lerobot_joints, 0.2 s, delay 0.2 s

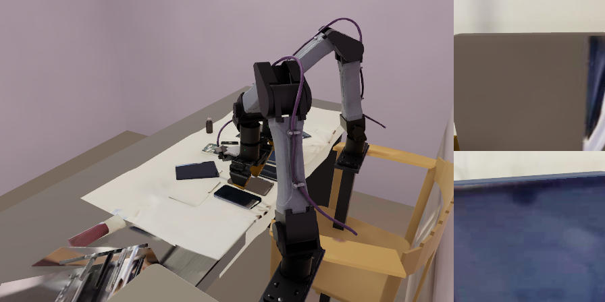R joints 32 103 60 -47 0 32, 254 -152 13, 0 0 -100, 0 -100 0, 80. L joints -49 116 79 -51 0 -44, 246 32 13, 1 -1 -100, -7 -100 1, 71. Camera -134 864 600, 42 -77 -47, -88 -48 0
{"right_j1.pos": 31.9, "right_j2.pos": 102.8, "right_j3.pos": 60.3, "right_j4.pos": -47.4, "right_j5.pos": -0.1, "right_j6.pos": 31.8, "right_grip.pos": 86, "left_j1.pos": -48.5, "left_j2.pos": 116.2, "left_j3.pos": 78.6, "left_j4.pos": -51.3, "left_j5.pos": 0.0, "left_j6.pos": -44.5, "left_grip.pos": 77}

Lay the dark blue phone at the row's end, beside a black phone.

{"right_j1.pos": 28.9, "right_j2.pos": 101.9, "right_j3.pos": 60.4, "right_j4.pos": -48.6, "right_j5.pos": -6.3, "right_j6.pos": 28.6, "right_grip.pos": 100, "left_j1.pos": -46.5, "left_j2.pos": 111.7, "left_j3.pos": 80.3, "left_j4.pos": -53.6, "left_j5.pos": -0.6, "left_j6.pos": -47.1, "left_grip.pos": 93}
